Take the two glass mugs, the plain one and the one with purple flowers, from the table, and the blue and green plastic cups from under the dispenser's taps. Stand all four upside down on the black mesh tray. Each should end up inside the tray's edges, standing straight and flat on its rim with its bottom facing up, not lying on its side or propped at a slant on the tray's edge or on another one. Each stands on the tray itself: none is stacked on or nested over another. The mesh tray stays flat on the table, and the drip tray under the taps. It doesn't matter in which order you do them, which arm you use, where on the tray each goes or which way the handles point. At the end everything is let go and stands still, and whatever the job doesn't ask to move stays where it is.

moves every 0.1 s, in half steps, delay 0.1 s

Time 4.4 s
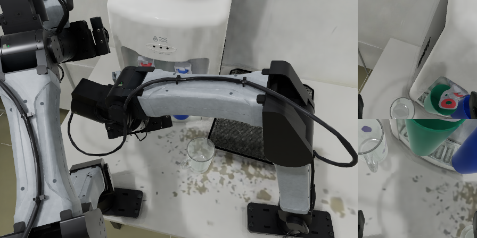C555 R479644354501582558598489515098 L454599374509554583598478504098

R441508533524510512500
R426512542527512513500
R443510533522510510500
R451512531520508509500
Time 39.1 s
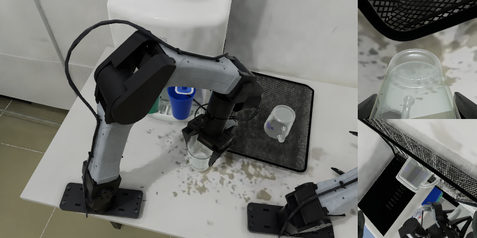C555 R607658340438538569460560431098 L520664340483596477575497434069

L530454507530510452490
L530472509532510450490
L533480516533508447490
L541476523534510443490
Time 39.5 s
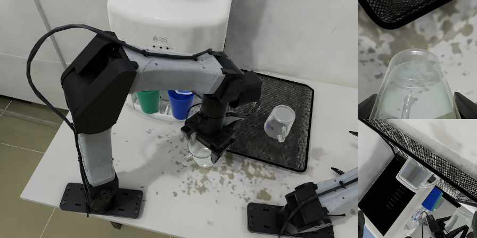C555 R607658340438538569460560431098 L521660338500599488571491430069

R502498500498500502500 L546466530536508439490
L549458536537508436490
R487488508496498499500 L547452538539508436490
R475478519495492495500 L546446541541508436490
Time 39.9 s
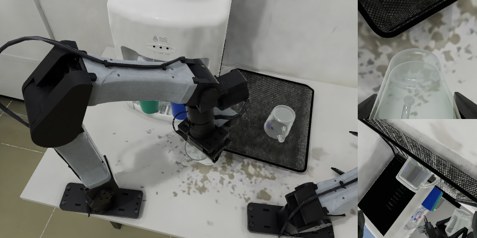C555 R607658340438537569459560431098 L521658339519598498568486428069

R455464530494486491500 L546442543541506436490
R440454541495480485500 L549438544542506438490
R446458536496484487500 L548440542537504445490
R444462537496484489500 L549438544535504447490
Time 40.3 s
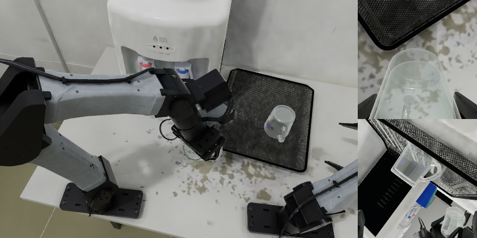C555 R599652344432543560472560425098 L522655340538592508562481424069

R440466539496482491500 L547436544535502447490
R430464543498478490500 L547432544537502445490
R453472533501486492500 L544436541532502452490
R453474533501488494500 L548430540534502449490
